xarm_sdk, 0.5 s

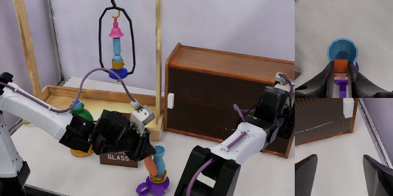R 340 -420 255, 90 -29 -34, -30 -95 0, 60. L 187 -73 190, 74 -58 -34, -62 -79 0, 16. Camera -545 -301 884, 79 26 -55, 31 -95 0
right.set_servo_cartesian([339.6, -420.1, 254.5, 179.7, -70.1, -17.4])
right.set_gripper_position(596)
left.set_servo_cartesian([186.9, -72.5, 190.1, -179.9, -69.8, -38.4])
left.set_gripper_position(156)

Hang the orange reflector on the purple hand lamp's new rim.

right.set_servo_cartesian([339.6, -420.1, 254.3, 179.7, -70.1, -17.3])
right.set_gripper_position(598)
left.set_servo_cartesian([186.5, -74.5, 190.1, -181.3, -69.8, -37.1])
left.set_gripper_position(442)
